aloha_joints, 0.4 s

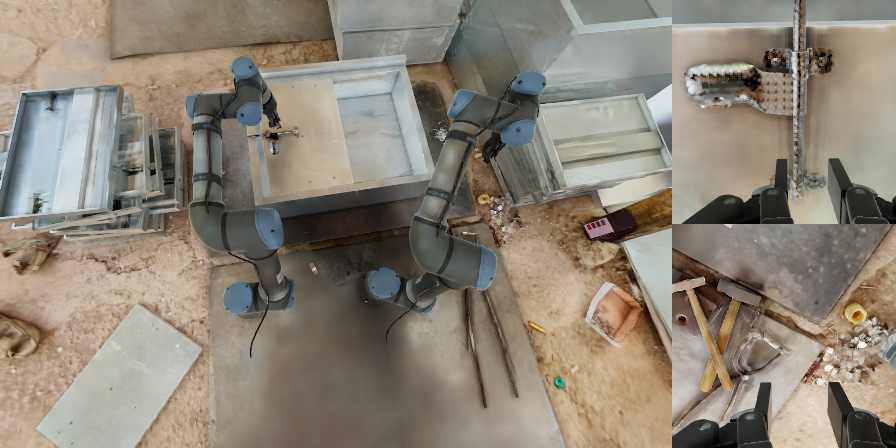R joints -115 -98 -59 -117 78 -60, 371 -669 481, -14 -17 -97, 57 -82 6, 35. L joints -91 -111 -64 -91 78 -96, 660 82 354, 7 -21 -98, 100 8 6, 26. Camera -109 -14 1374, 30 -9 -95, -11 -99 5
[-1.585, -1.938, -1.109, -1.596, 1.365, -1.676, 0.30, -2.016, -1.709, -1.030, -2.035, 1.358, -1.052, 0.40]

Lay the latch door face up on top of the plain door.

[-1.594, -1.937, -1.208, -1.498, 1.366, -1.685, 0.30, -2.016, -1.709, -1.030, -2.035, 1.358, -1.052, 0.40]
